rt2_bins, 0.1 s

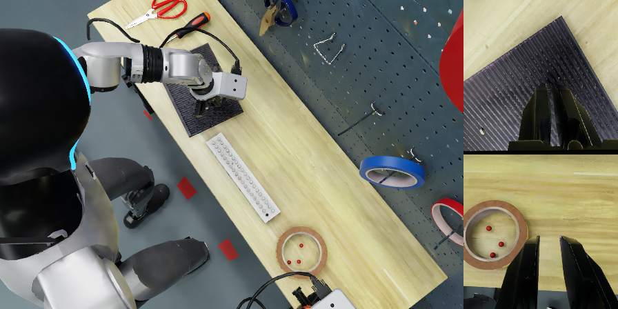R 264 -324 102, 70 7 -71, 10 -99 -1, 17. L 312 138 19, 23 -12 -97, -63 -78 -5, 5. Camera 144 -193 873, 15 23 -96, 85 -53 0

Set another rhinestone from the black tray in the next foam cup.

0 128 128 128 128 128 128 203 126 120 136 125 127 124 255
